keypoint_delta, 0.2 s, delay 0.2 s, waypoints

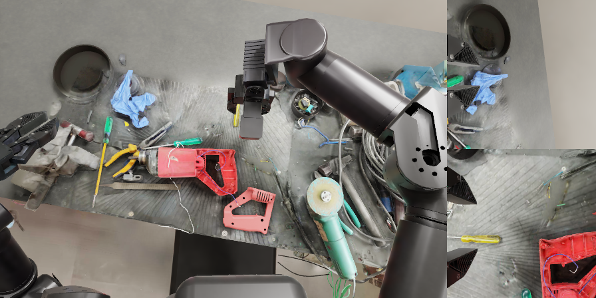R 66 772 262, 0 100 0, -100 0 8, 60. L -400 645 193, 39 58 72, 89 -3 -46, 27. Camera 866, 0 98 19, 100 0 0

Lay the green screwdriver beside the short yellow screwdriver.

R570442482507500499489499502 L500500500496500502504500498
